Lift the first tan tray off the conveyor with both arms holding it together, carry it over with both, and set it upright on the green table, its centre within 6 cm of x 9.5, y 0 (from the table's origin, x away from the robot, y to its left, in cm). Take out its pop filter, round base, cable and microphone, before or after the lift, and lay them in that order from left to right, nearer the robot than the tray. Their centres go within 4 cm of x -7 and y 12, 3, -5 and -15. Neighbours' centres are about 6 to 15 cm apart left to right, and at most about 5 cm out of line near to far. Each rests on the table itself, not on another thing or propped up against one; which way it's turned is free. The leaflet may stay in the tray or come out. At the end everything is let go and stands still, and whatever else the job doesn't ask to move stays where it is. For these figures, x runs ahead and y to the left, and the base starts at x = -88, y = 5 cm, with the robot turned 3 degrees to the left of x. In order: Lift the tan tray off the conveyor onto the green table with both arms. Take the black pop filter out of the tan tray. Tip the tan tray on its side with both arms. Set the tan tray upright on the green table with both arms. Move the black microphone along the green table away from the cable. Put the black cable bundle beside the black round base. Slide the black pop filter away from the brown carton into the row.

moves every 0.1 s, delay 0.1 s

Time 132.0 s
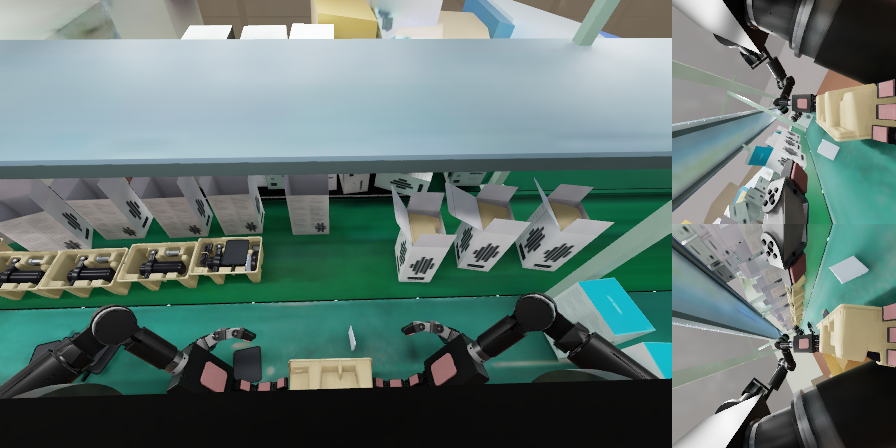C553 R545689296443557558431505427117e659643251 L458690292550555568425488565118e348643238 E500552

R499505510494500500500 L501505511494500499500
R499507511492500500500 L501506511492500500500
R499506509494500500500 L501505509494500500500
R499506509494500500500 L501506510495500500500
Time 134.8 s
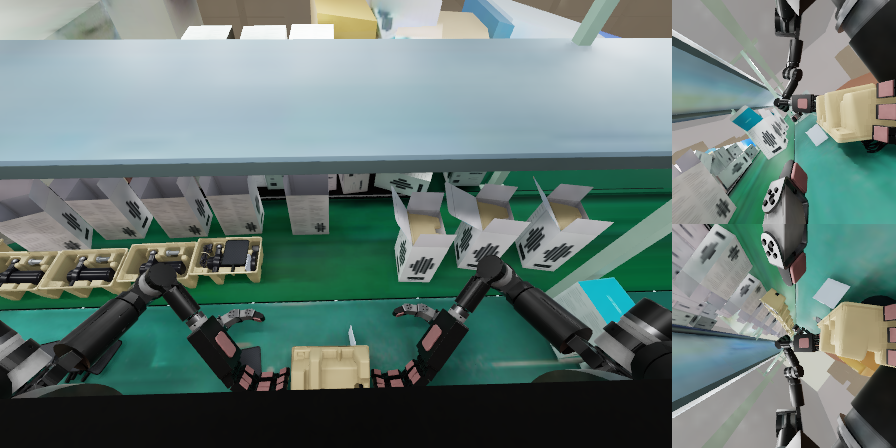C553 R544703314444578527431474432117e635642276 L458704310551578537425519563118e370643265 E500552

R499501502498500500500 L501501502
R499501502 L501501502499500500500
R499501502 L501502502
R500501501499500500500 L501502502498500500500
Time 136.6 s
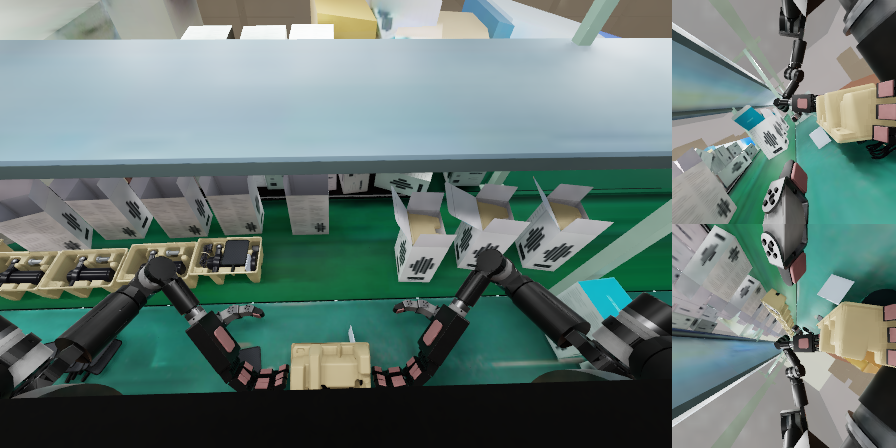C553 R544699316444579524431472433117e635641278 L458699312551579534425521562118e370642267 E500552

R499487500 L501487500
R500481498 L501481499
R500475497502500501500 L500475497502500499500
R500474497504500501500e509503489 L500474497504500499500
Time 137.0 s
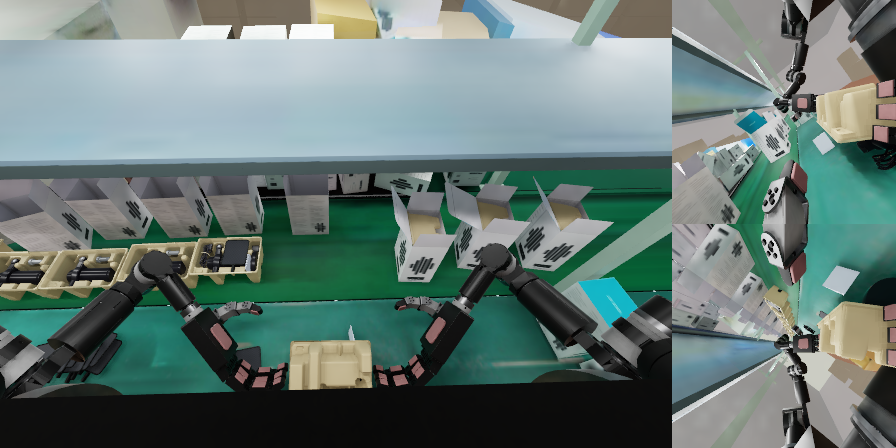C553 R544692315444579525431472433117e638641277 L458692311551579535425521562118e367641266 E500552

R500474496504500500500e508503489 L500474496504500500500
R499475496506501501500 L500475495506500500500e492503489
R499476495508500501500 L500477495508500500500e493503487
R500478494511500500500 L501479495510500499500
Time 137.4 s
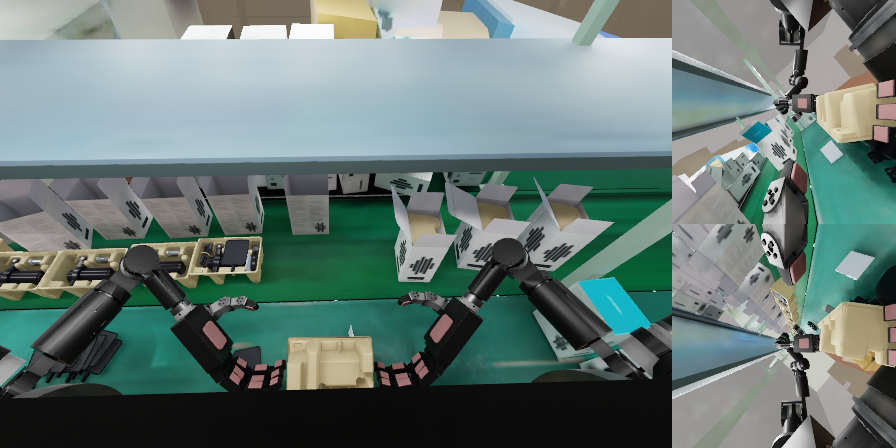C553 R544681313444577531431477431117e643642272 L458681309551576541425516564118e362642262 E500552

R500480494513500500500 L500481494513500499500
R500482492515500500500 L500482492515500500500
R500484492517500500500 L500483491517500500500
R501484491517500500500 L500484491518500500500
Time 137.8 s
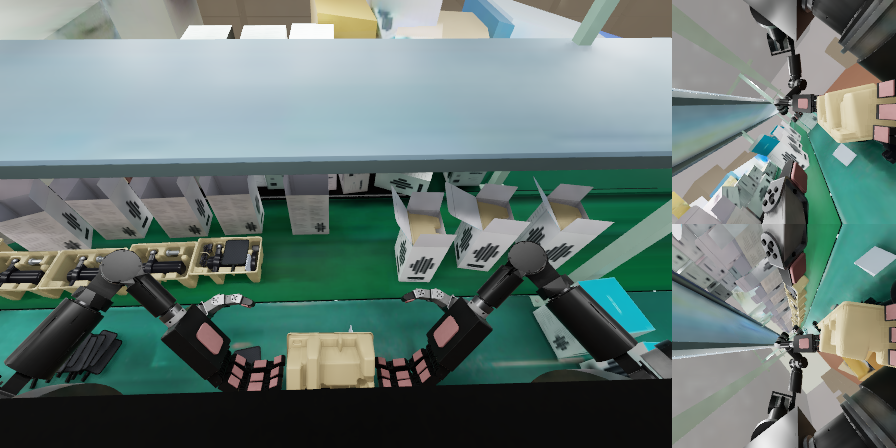C553 R544672310443568547431492428117e650642267 L458672306550565556425502566118e356642255 E500552

R501484491518500500500 L500485491518500500500
R500484491518499500500 L500485491518500500500
R500485491517500500500 L499485491517500500500
R500484491518500501500e510502478 L499485491517500500500
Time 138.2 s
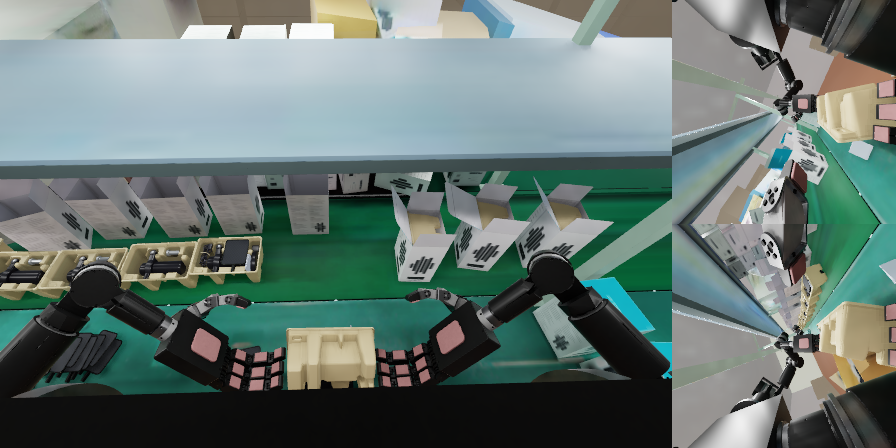C553 R544665307443554562431510428117e656641261 L458666303550550571425484564118e350641248 E500552

R501484491518500500500e509501478 L500485491518500500500
R500485491517500500500 L500485491518500500500
R500485491518500500500 L499485491518500500500
R500492494510500500500 L499493494509500500500e497501486
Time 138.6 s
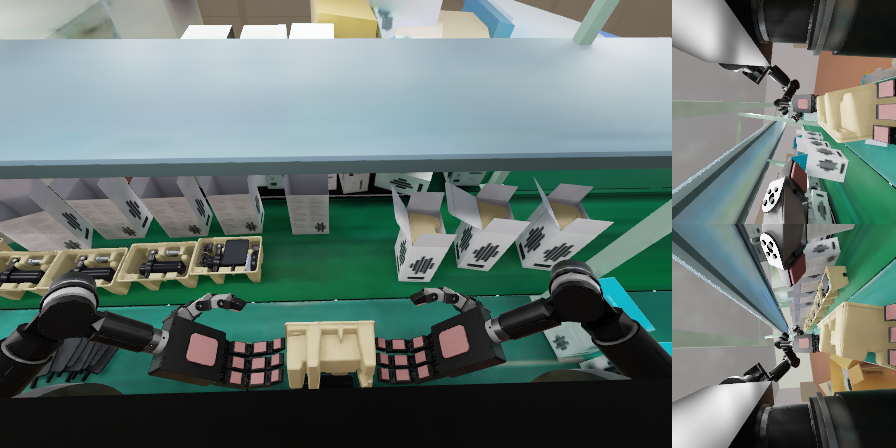C553 R544658304442534574431528433117e661641252 L458659300549529582425467557117e345640240 E500552

R500499497 L500500497e503503494
hold
hold
hold
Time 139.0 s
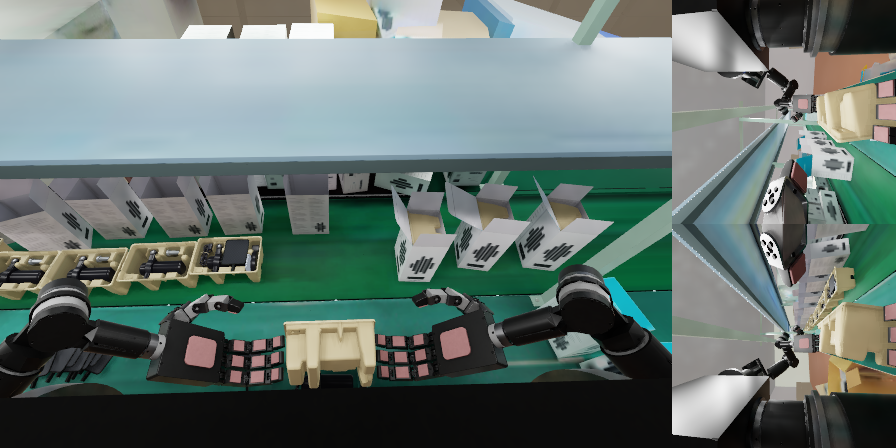C553 R544656302442527577431534436117e663641249 L458657298549522584425462554117e344640235 E500552

R499501504506500500500 L500502505506500500500
R498502507511500499500 L499505510512501499500
R498503507512501499500 L498507510513501499500
R498503507513501499500 L498507510512500499500
R498504506512500499500 L498507509512500499500
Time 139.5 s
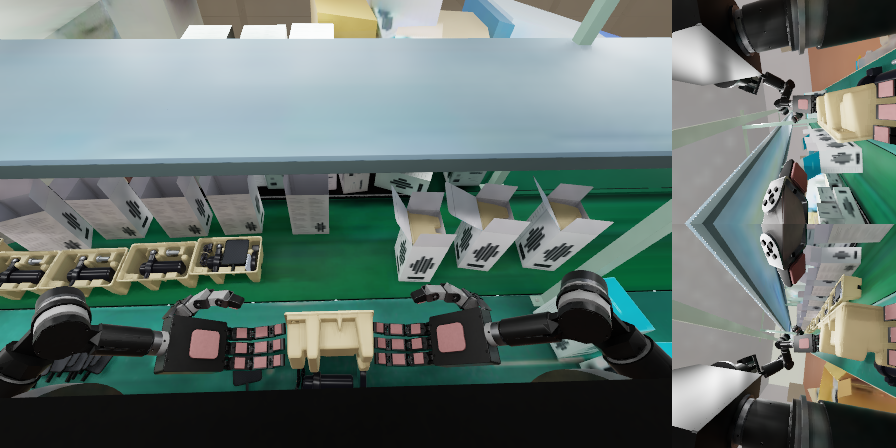C553 R544656306443514581431545443117e664641246 L458658302551506586425453547117e343640232 E500552

R498503506512500499500 L498507509512500499500
R502505507512501499500 L502507509511500499500
R505507508511500500500e503501483 L505508509510500500500
R506508507509500500500e502500485 L506507508509500500500
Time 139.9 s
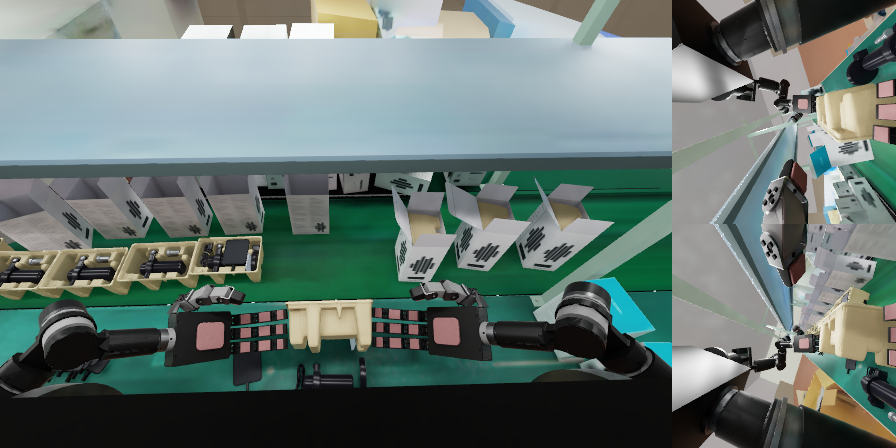C553 R544658309443498582431556453117e666640242 L458661307551490586425446538117e342640228 E500552

R507508508508501501500 L507506509509500500500
R507508508509500500500 L508507509510500500500
R507508507509500500500 L508507508510500500500
R507509506509500500500 L508508507509500500500
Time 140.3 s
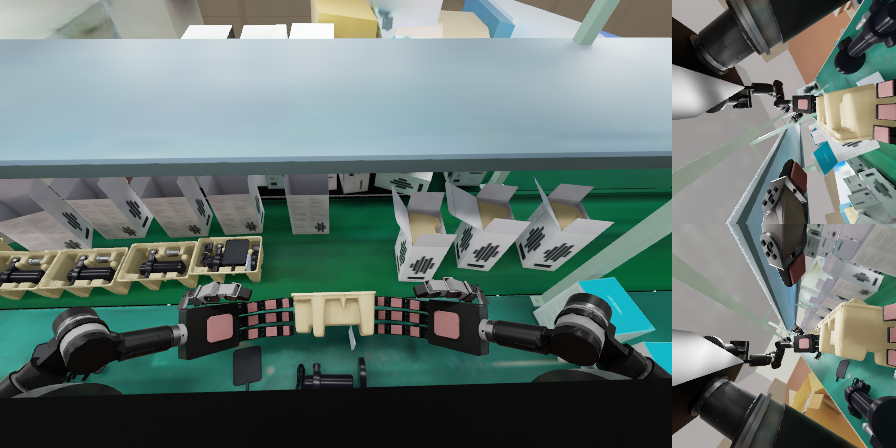C553 R547661313443485581430561462117e668640237 L460664311551477583426440529117e345642227 E500552

R508510506509500500500 L508508507508500500500
R508509506509500500500 L509508506508500500500
R506507504505500500500 L507506504506500500500e509505496
R506508503505500500500 L507506504506500499500
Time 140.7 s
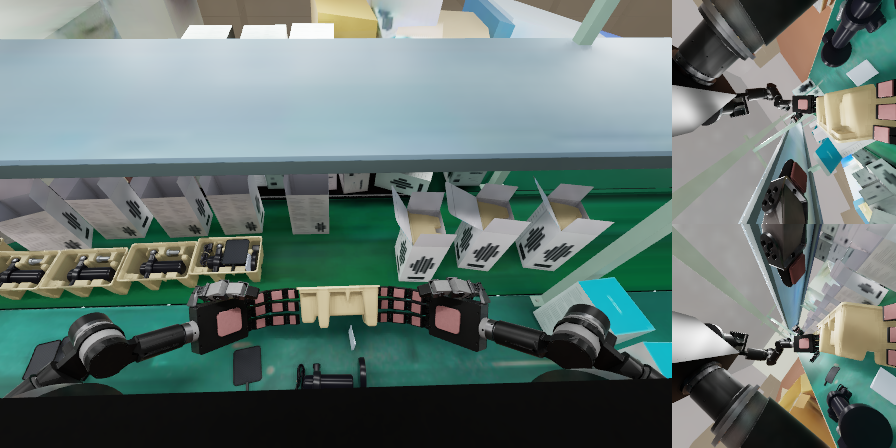C553 R550664316443474578430565471117e670638234 L464667314551467579426436521117e348644226 E500552

R508509504507500500500 L508508505507500499500
R509510504507500500500 L509509504507500500500
R509510504507500500500 L510508504507500500500
R506507502504500500500 L507505502504500500500
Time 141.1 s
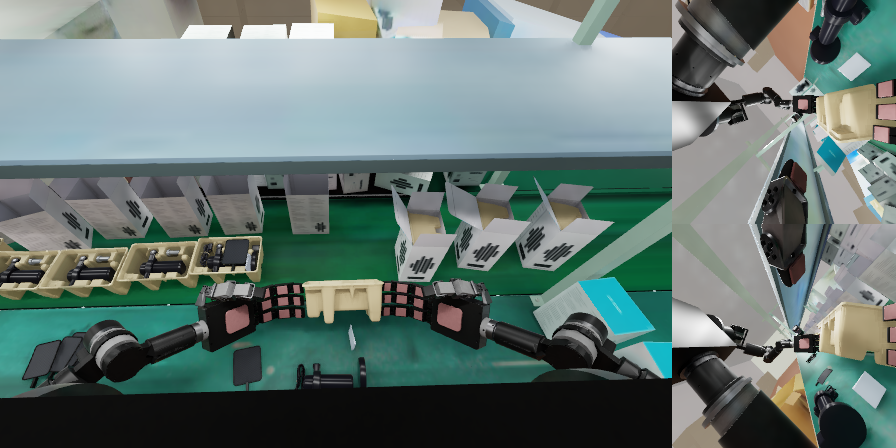C553 R553668318443465575430568478117e672637234 L467670316551458575426434514117e352646226 E500552

R506507502504500500500 L507506502505500500500
R508509502507500500500 L509508503507500500500
R509510502507500500500 L510509502506500500500
R509511502506500500500 L510509503507500500500
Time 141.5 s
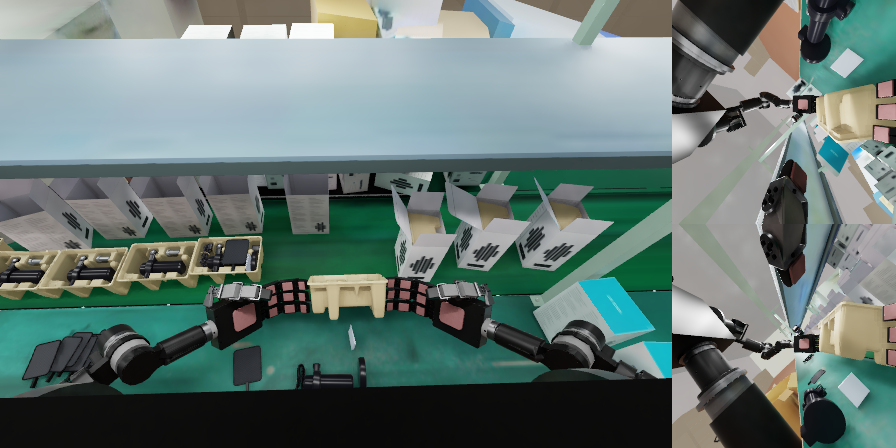C553 R557671319443458571429569485117e675635235 L470673318551452571426433507117e355647227 E500552

R508510502506500500500 L510508502506500500500
R508509501506500500500 L510508501506500500500
R509510500506500500500 L510509500507500500500
R510511499506500499500 L511510499506500500500
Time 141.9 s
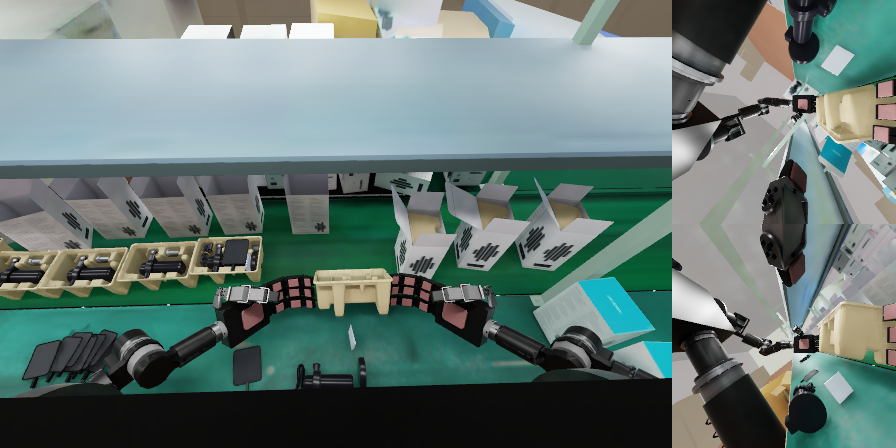C553 R561675320444451567429570492117e677633240 L474677319551445566427432500117e358649229 E500552

R509511499506499499500 L511509499506501500500
R508510499506499500500 L510509500506501500500
R508510497506500500500 L509509498506500500500
R508510495506500500500 L510509496506500500500
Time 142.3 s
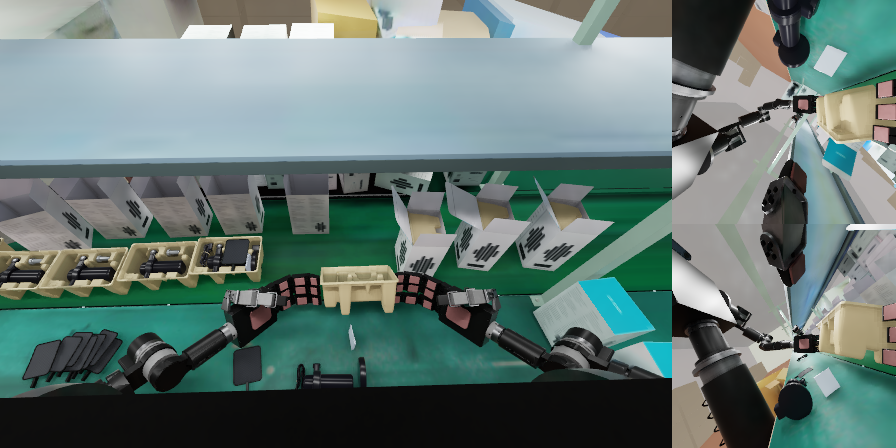C553 R565679320444445562429570499117e679632243 L479681319552439560427432494117e362650232 E500552

R508510495506500500500 L510509495505500500500
R508511495506500499500 L509509495506500500500
R508511495506500499500 L510509495506500500500
R505506497503500500500 L506506497503500500500
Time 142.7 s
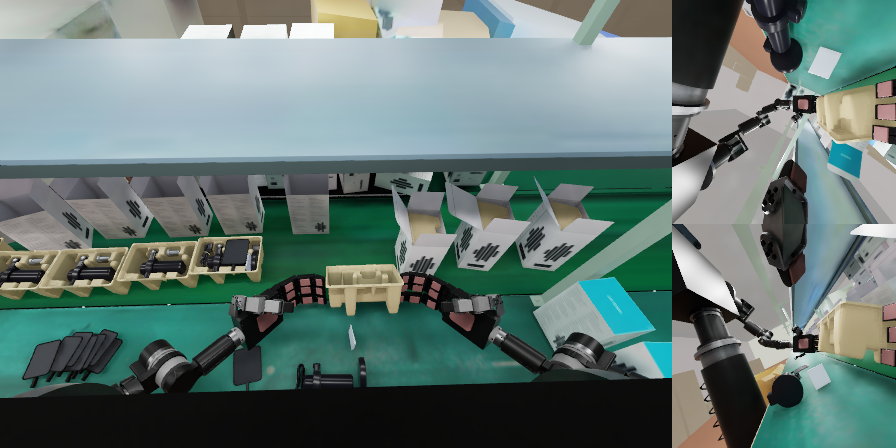C553 R569683318444439556429570506117e677633241 L483684317552434554427433487117e367652232 E500552

R503507495503499500500 L505506496503500500500
R505509493505499500500e491509488 L507509493505500500500
R506510492505500500500e489510485 L508510492505501500500
R506510492505501500500 L508509493505501500500
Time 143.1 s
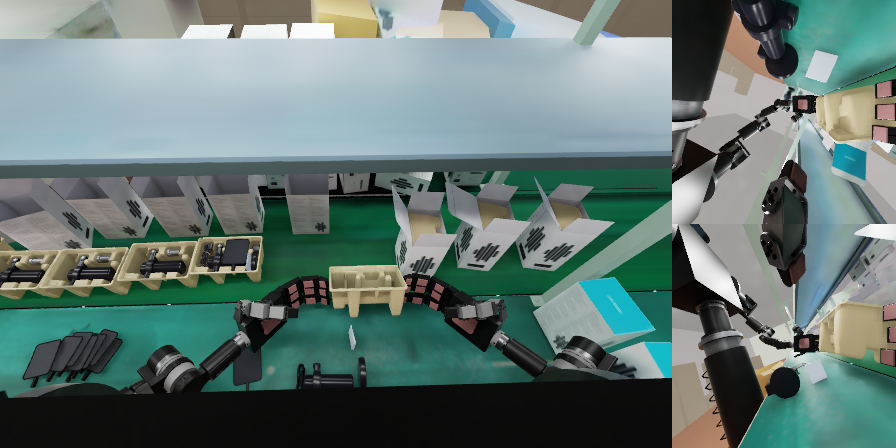C553 R572686316444435552429570510117e675635239 L485688315552430550427433483117e371653232 E500552

R506511493505500500500 L508509493505500500500e517504492
R504507495503500500500 L506506495503500500500e514504491
R502507494503500500500e490508489 L504507494504500500500
R503509492505500500500e485510487 L504508493505500500500
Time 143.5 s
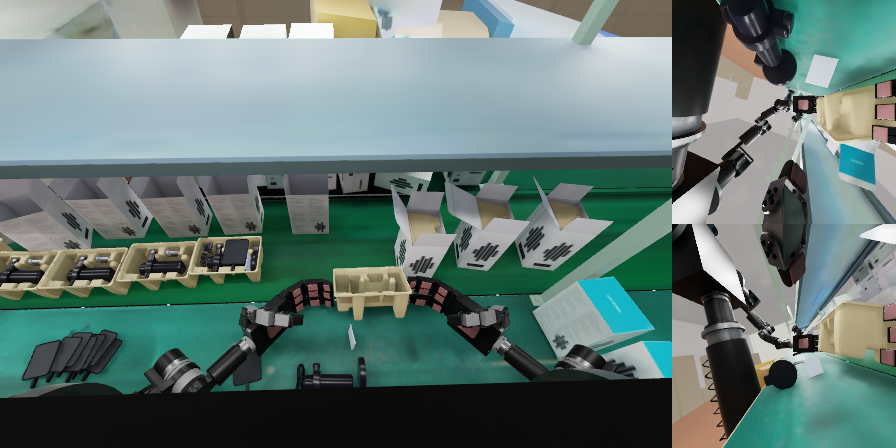C553 R574690313444432547429569515117e672638236 L488691312552427544427435478117e377654231 E500552

R503510492504500500500 L505508493504500500500
R502508494503500500500 L505507493504500500500
R502508495503500500500 L504507494503500500500
R502507495503500500500e486508492 L503507495503500500500
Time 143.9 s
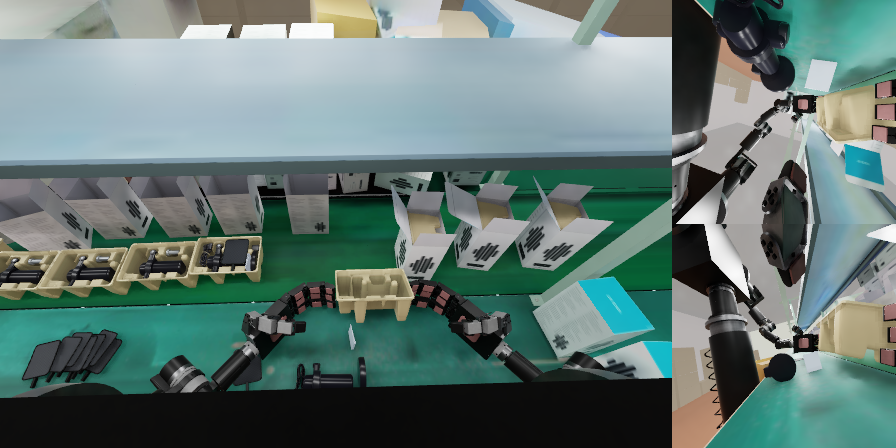C553 R576693310444429543429567519117e667641232 L489694310552425540428436474117e382655230 E500552

R501506495503500500500e487508490 L503506495e512502494
R501505496 L503505496502500500500e511502493
R500505496502500500500 L502505496
R500505496503500500500 L502504496502500500500
